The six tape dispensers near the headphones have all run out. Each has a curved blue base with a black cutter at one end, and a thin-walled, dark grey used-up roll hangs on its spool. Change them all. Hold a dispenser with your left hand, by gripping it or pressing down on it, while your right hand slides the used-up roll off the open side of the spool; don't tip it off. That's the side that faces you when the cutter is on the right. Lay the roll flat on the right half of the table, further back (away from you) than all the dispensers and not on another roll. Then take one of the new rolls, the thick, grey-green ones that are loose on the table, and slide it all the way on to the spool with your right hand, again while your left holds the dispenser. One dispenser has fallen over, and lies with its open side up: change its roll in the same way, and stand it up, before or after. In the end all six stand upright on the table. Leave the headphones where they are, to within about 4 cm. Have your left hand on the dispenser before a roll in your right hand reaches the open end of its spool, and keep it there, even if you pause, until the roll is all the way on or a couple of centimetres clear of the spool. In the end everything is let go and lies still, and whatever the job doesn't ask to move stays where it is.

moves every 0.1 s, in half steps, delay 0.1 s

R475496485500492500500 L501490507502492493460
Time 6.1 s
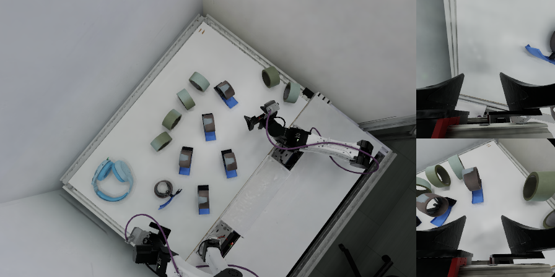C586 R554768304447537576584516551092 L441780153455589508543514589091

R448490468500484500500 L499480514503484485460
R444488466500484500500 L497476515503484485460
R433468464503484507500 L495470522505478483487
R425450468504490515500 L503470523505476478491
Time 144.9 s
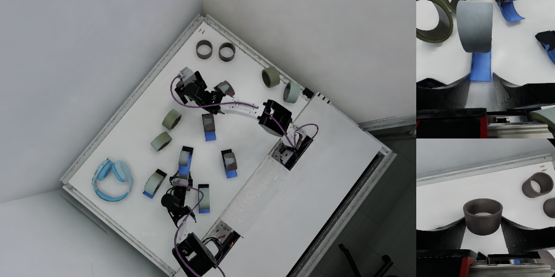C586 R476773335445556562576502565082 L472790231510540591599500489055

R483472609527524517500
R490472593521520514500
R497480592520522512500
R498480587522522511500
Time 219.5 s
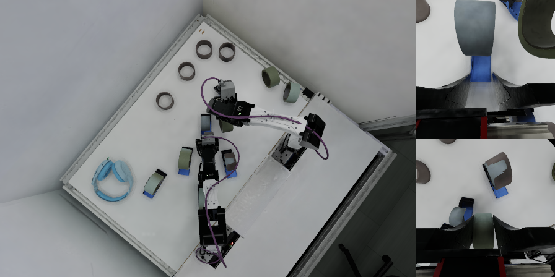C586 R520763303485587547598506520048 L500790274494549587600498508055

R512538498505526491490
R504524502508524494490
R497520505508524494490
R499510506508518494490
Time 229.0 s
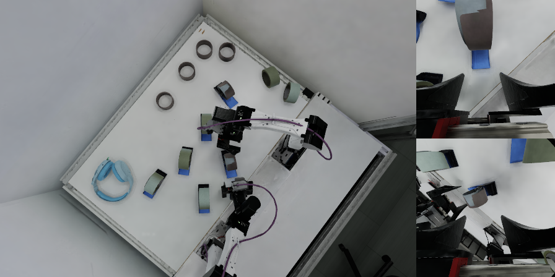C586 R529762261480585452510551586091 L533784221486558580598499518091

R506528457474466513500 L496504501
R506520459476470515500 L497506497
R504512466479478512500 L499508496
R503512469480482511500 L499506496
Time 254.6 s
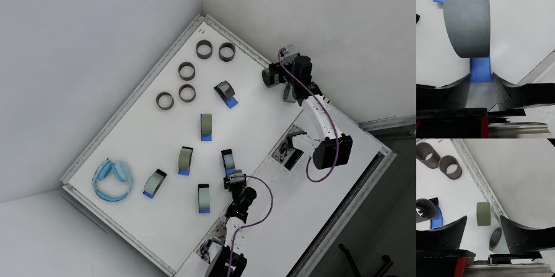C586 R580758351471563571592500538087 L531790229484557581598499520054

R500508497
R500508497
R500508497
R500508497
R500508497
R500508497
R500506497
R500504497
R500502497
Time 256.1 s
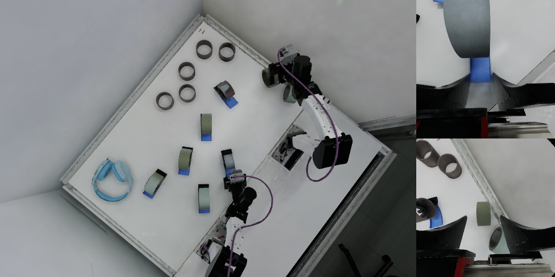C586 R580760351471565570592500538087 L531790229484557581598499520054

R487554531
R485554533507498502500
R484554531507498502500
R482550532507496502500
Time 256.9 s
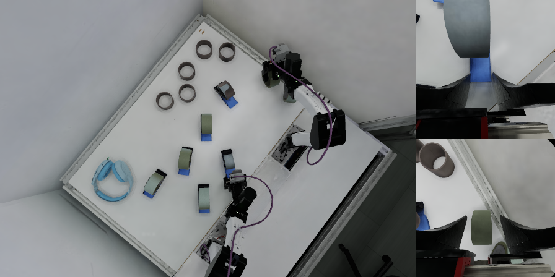C586 R577775359471566569592500539087 L531790229484557581598499520054

R494500502507498502500
R496502498
R496504495
R496504495501498502485
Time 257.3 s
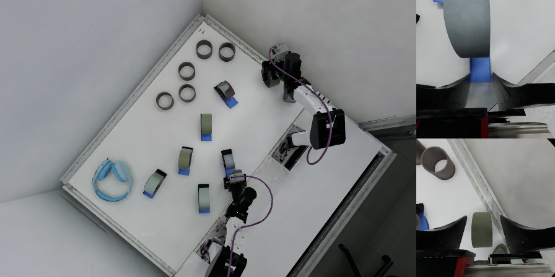C586 R577775360470565570592500539087 L531790229484557581598499520054

R497502497501500502485
R499498498503500500489
hold
hold
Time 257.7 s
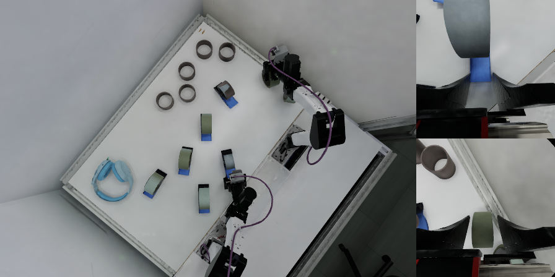C586 R577776360470564570592500540072 L531790229484557581598499520054

R500496500
R501494502500500500460
R501494502500500500460
R501494502500500500469
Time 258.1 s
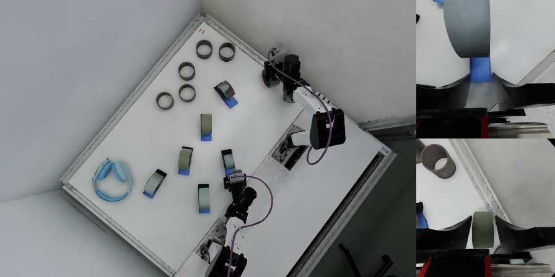C586 R576776359469564570592500540054 L531790229484557581598499520054

R501494502500500500483
R501496502500500500483
R501496502500500500483
R501496502
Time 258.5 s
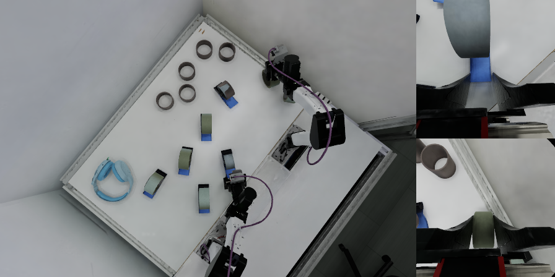C586 R576776359469564570592500540048 L531790229484557581598499520054

R500494503
R500450503507500502490
R498406504511500504490
R491396482500504500490
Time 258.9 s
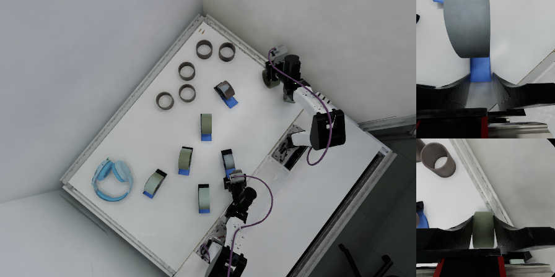C586 R577775359470565570592500540048 L531790229484557581598499520054

R482410458486506499490
R478466425469508494490
R478520397455508492490
R485546386451510491490
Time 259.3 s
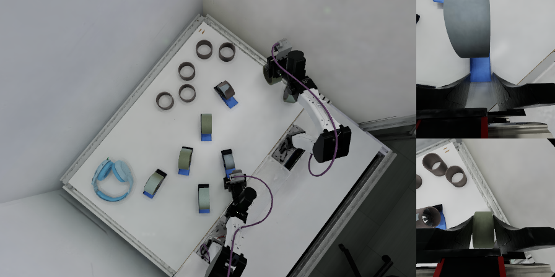C586 R572757355468563571591500541048 L531790229484557581598499520054

R496538413462510492490
R494526420469510494490
R493522421471510493490
R487522410468510492490
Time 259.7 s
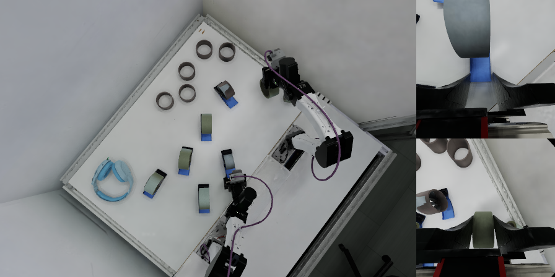C586 R569761341471575559592504540048 L531790229484557581598499520054

R489520426474508493490
R494518425472512494490
R495518424472514491490
R488518412470512491490
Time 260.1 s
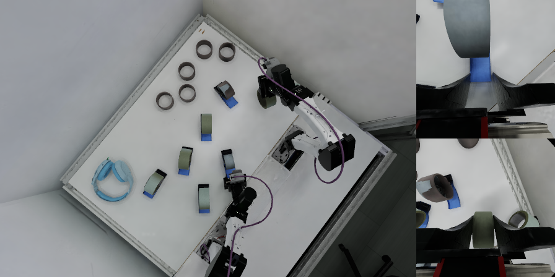C586 R566763330473582550592506540048 L531790229484557581598499520054

R491514428475510492490
R493518428472512491490
R496520426470514488490
R491524412467514485490
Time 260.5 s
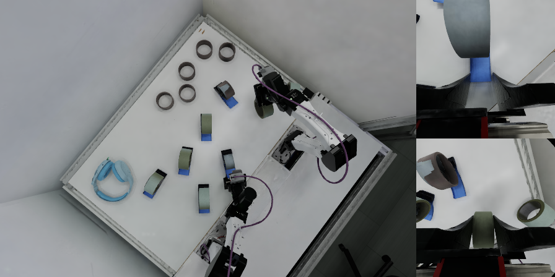C586 R563765318475588541592509538048 L531790229484557581598499520054

R494522425471512487490
R496526426470514485490
R498532424468516482490
R492534411465514479490
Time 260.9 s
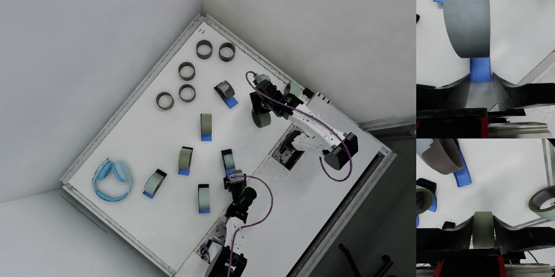C586 R559767307477593530593511536048 L531790229484557581598499520054

R495530424469512481490
R497526423472514481490
R497522420471514483490
R491524407468514482490
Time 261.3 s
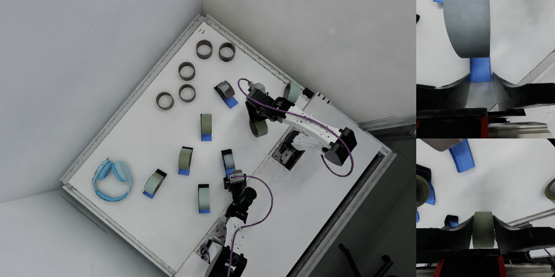C586 R556770296483597520594510534048 L531790229484557581598499520054

R495520421472510484490
R499522419471512483490
R499522416472512481490
R496524403468510480490
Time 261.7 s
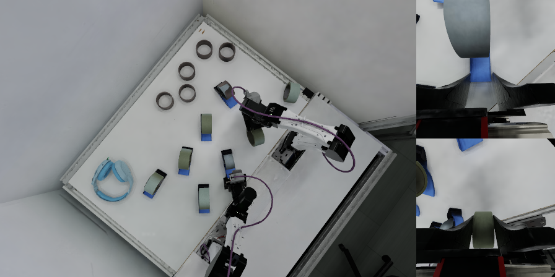C586 R553772285486598510594510532048 L531790229484557581598499520054

R500522418474508480490
R500524420472512479490
R497526420471514477490
R494530413470512476490
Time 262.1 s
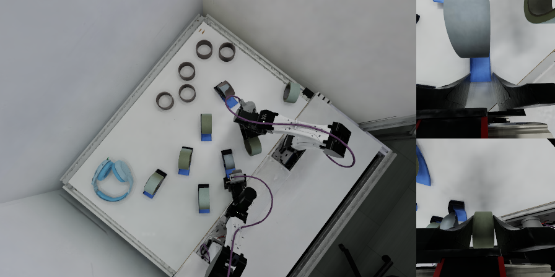C586 R550774274490599500595510531048 L531790229484557581598499520054

R495526424474510477490
R491526441478514479490
R486526457482516481490
R482528465483516483490
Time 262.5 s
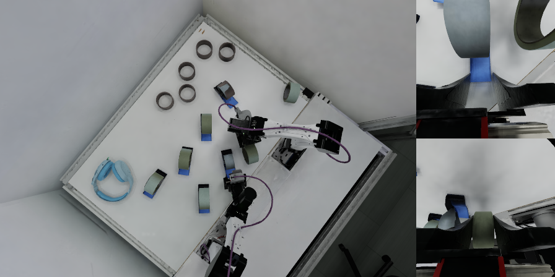C586 R548778264497600491596506528048 L531790229484557581598499520054

R485528469485514484490
R493522475487510487490
R494516479490508488490
R493512482493506488490
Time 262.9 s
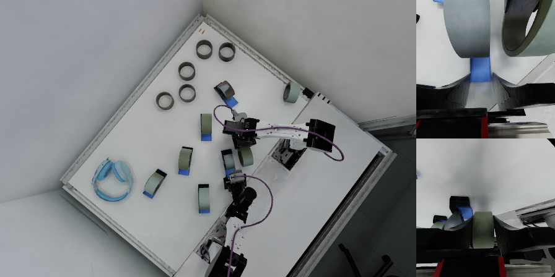C586 R544781261498599486597505524048 L531790229484557581598499520054

R492512483493506488490
R495512484494504489490
R496514485494504489490
R499512486494504487490
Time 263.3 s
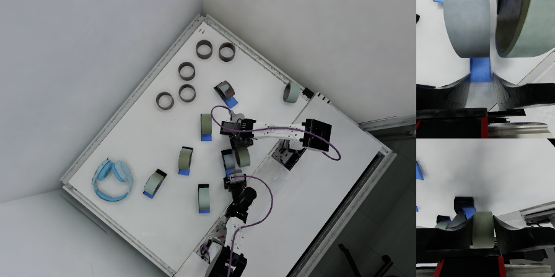C586 R540781261497599486597506523048 L531790229484557581598499520054

R503512487494504487490
R508512488494504487490
R514510489494504487490
R517510489494502487490
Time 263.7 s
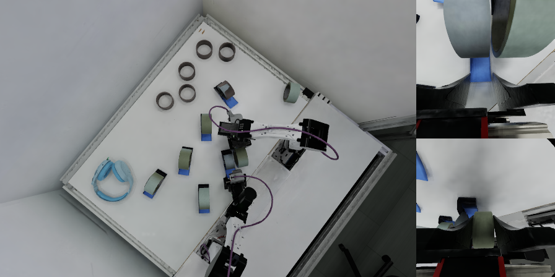C586 R538782260497599486597506522048 L531790229484557581598499520054

R517510489494502487490
R517510489494502487490
R517508489496502488490
R517504492497502490490
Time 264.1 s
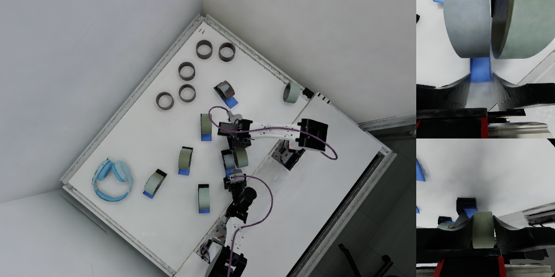C586 R539783260499599485597504522048 L531790229484557581598499520054

R513500494497502493490
R510500497
R506500501
hold
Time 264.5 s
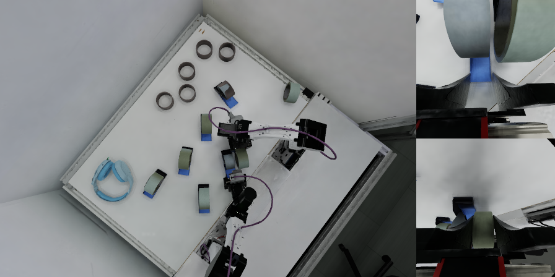C586 R540783258502599483598501521048 L531790229484557581598499520054

hold
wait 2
R493502495
R488502489
R488502489
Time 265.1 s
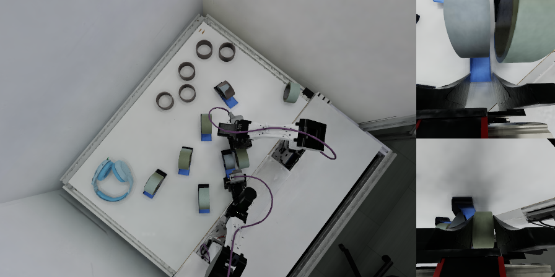C586 R540783258503598483598501521048 L531790229484557581598499520054

R491502492
R495500497
R496500498
R496500498
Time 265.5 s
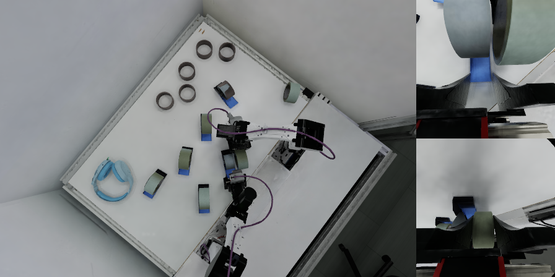C586 R540783257504598483598500521048 L531790229484557581598499520054

R490500498
R483500495
R481500495
R481502495
R482502497
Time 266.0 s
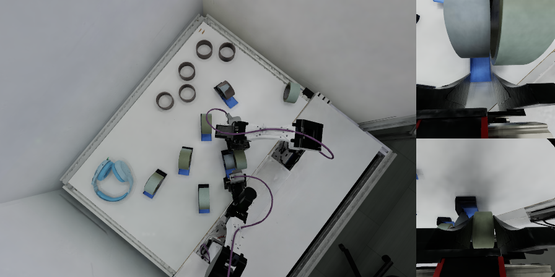C586 R538783257503598483598500521048 L531790229484557581598499520054

R482502497
R486500499
R492500499
R496500498
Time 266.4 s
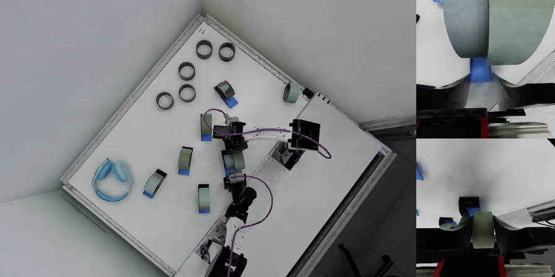C586 R536783257503598483598500521048 L531790229484557581598499520054

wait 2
R483502495
R472504494
R465504492
R477504493
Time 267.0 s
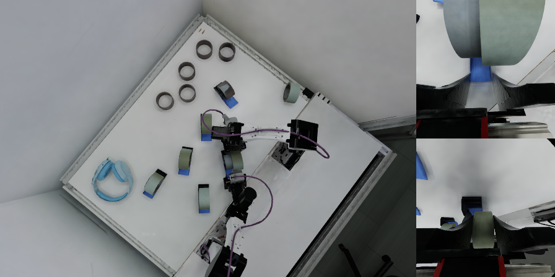C586 R533784256503599483598500521048 L531790229484557581598499520054

R481502495
R483502495
R479502496500500503490
R479504494
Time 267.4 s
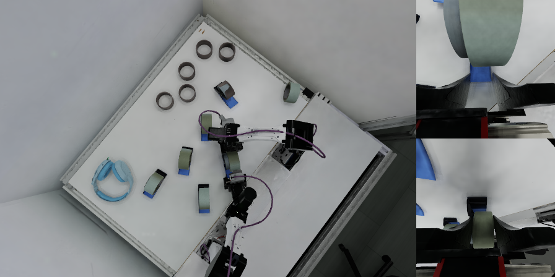C586 R530784255503599483598501521048 L531790229484557581598499520054

R479504494
R479504494
R485502497
R490500498
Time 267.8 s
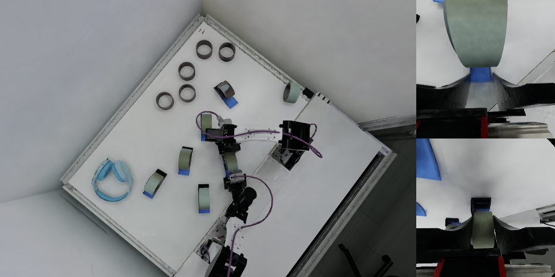C586 R527785254503599483598500521048 L531790229484557581598499520054

R494500499
R494500499
R494500499
R494500499
R494500499
R494500499
R494500499
R494500499
R497498500
R494458505501498507526 L506466482504500499518
R492416509499498511526 L512430464509500498518
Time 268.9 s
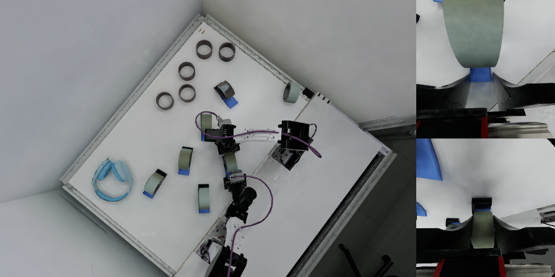C586 R527785254503598483598501521049 L531790229484557581598499520054

R490388529497504513540 L512404452510502500537
R503380549496512508520 L505406442507502505522
R519402567494518502514 L484434461494496512515
R528430575493522498500 L475450485487490519500
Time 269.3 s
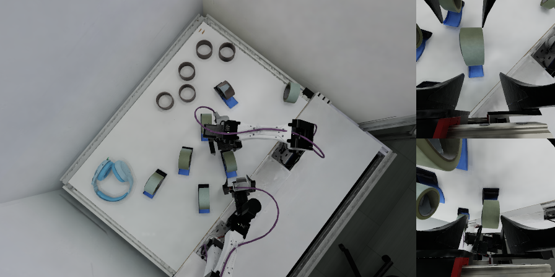C586 R520770257492598481598512517090 L535772226490547588598491516091

R531450573489522496500 L474448509487488519500
R529464549492516496500 L478466505487490516500
R524462552491518502500 L474476516484488515500
R523460561491520505500 L470482530481486518500
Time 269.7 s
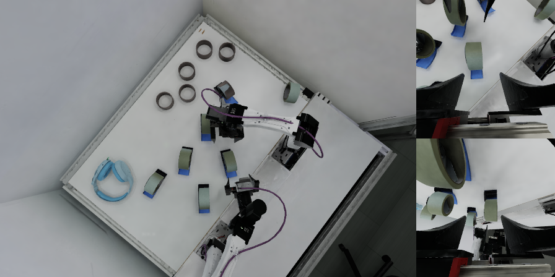C586 R521763268489597478599512503091 L536761228486547587598494519091

R522458562491520508500 L472482538481486518500
R527462571492524509500 L478482552487486516500
R532466564492522509500 L479488553489488514500
R536470564490522510500 L481486562491488515500
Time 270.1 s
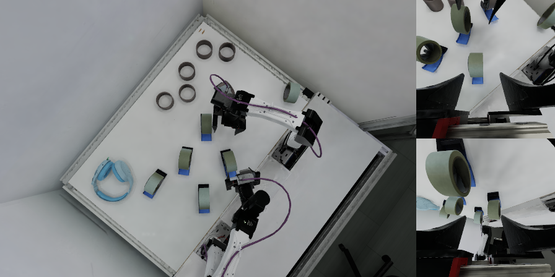C586 R521759279481595475598516489091 L535754236480549585597497525091

R534478545492514506500 L482494545492492512500
R535484544492514506500 L488504551495492509500
R537488542492514506500 L491518559495492509500
R541488554492520509500 L495522579498492510500
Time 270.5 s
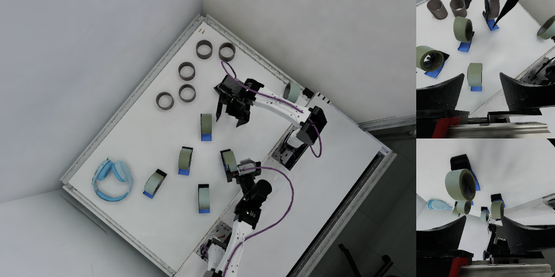C586 R523756288474593474595520476091 L534751246476548584596498529091

R538492544493516508500 L496520562499494508500
R535504544491516505500 L496516565502494506500
R530514543490514503500 L500512572507494505500
R530524556487520503500 L502514591508494504500
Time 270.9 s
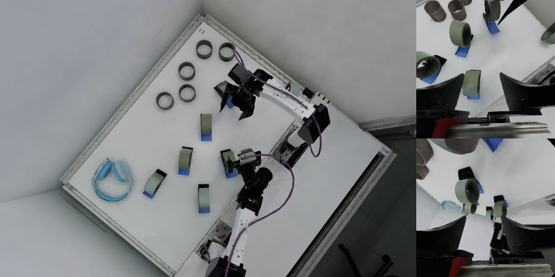C586 R527755297467591474591523465091 L535754256473548583595499531091

R528526547490516500500 L498518571505494503500
R525528550490516503500 L497520569504494505500
R522522549488516507500 L498514574507496505500
R523520564488520510500 L502514591509494505500
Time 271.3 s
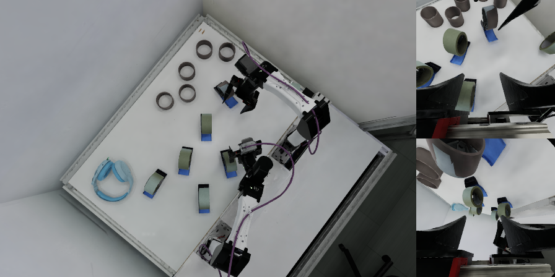C586 R529756306462589474586523454091 L536756267471545584594498534091

R522520552491516508500 L497518569505496506500
R520522553492516509500 L497530567503496507500
R517520556493516513500 L497534567503496507500
R521524570491520515500 L501536584505496506500
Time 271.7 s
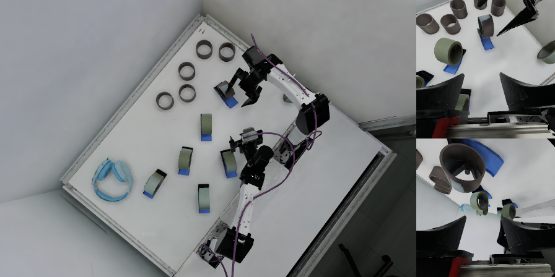C586 R532758315456586475579524443091 L538758278470542586594497535091

R521524558492516512500 L496536565502496506500
R518530557492516512500 L494546559501496507500
R513530557494516515500 L495550558501496507500
R514536568492520519500 L501558571505496506500
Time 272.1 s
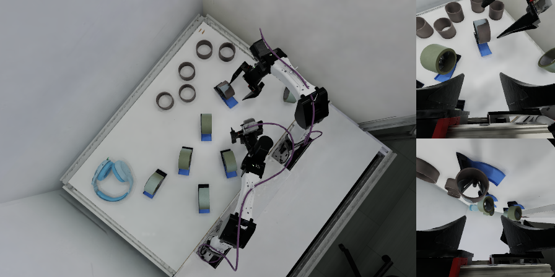C586 R534762324449582476571525434091 L539763289469539586593496535091

R515530557494516515500 L497554554502496506500
R509530539493514513500 L492562550501496507500
R498526523492510512500 L489556547501494507500
R494526515490510513500 L490548557505494506500
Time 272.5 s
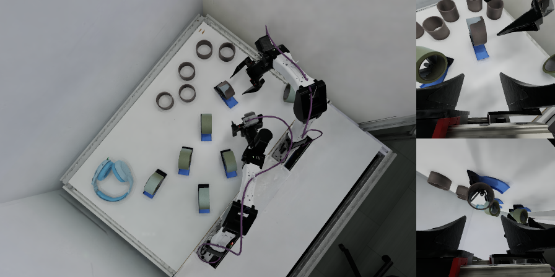C586 R536767333442578479563528428091 L540771297468538587593497536091

R496532511488510510500 L489552550503494507500
R502528506488508507500 L488546530501496507500
R507520502491506505500 L486540524499496506500
R510512497493504503500 L484530521499496506500
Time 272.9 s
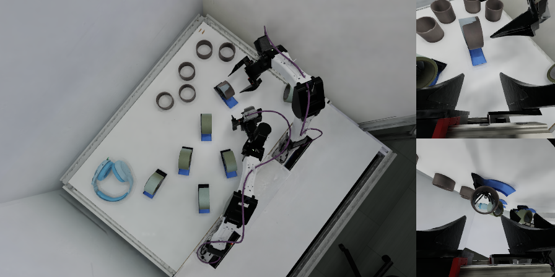C586 R534770335437575478560529425091 L541777304466535587593496537091

R511510494493504501500 L482526525502496506500
R511510491493502501500 L482530522499496506500
R511512491493502501500 L481534518498496507500
R512510493494502499500 L484536515497496505500
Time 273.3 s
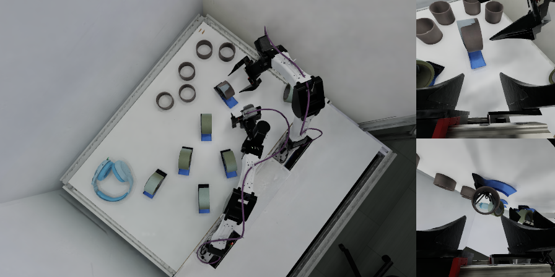C586 R534770336436574478559529424091 L540778308466533588593496538091

R508508494 L483534514497496505500
R503504497 L484532513498496507500
L485530510497496505500
L484528505497496505500
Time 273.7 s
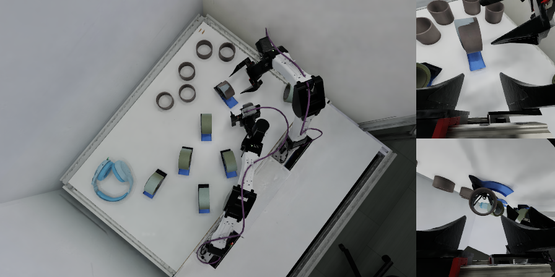C586 R535771335436574477558526423091 L540780310465533588592496538091

L486524501497496505500
L486522501497498505500
L487520500497498505500
L487522500495498507500
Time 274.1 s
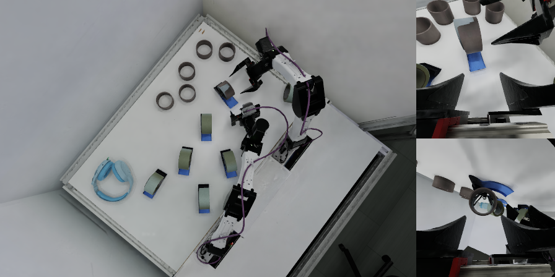C586 R535771335436574477558526423091 L540780310465532588592496538091

L487522500495498504500
L492516499
L496508498
hold
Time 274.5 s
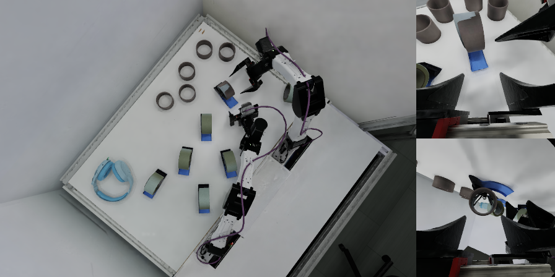C586 R535771335436574477558526423091 L538783310464533587592498539091

L502496499
hold
hold
L502496499
L502498499
L502498499
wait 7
R493506498 L491506508
R487512497 L481514518500498500500
R482520494 L483514517
R480526491 L484514515
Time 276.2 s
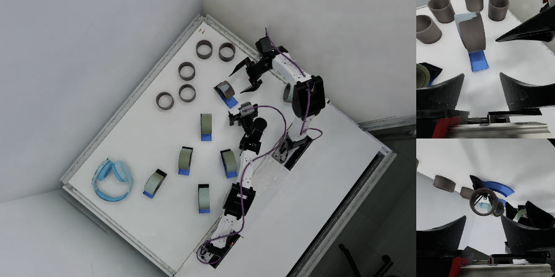C586 R534771335436574478558528424091 L537783311463533587592498540091

R486522489 L489524506
R492516493 L496526501
R497510497 L498526501
R500508497 L498526501
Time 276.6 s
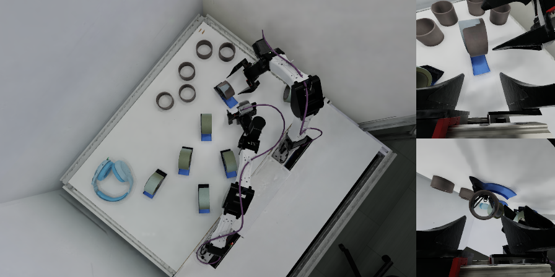C586 R532773334436573478559528424091 L535782312462532587591497541091

R502508496 L495530509
R502508496 L493526516
R502506496 L493514516
R500504497 L493508516
